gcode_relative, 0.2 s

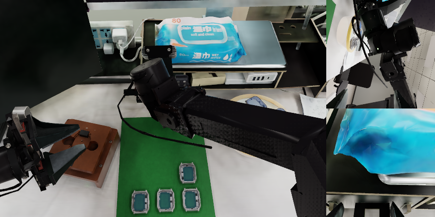R 539 -1 86, 85 -3 -53, -2 -100 2, 45. L 323 158 183, 40 -91 -10, 22 -1 98, 48. Camera 72 19 604, 59 -3 -80, -5 -100 0

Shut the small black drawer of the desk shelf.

T1 G91 G1 X-0.3 Y0.2 Z-0.4 A0.0 B0.0 C0.0 S45.1
T2 G91 G1 X0.0 Y0.0 Z0.0 A0.0 B0.0 C0.0 S48.3
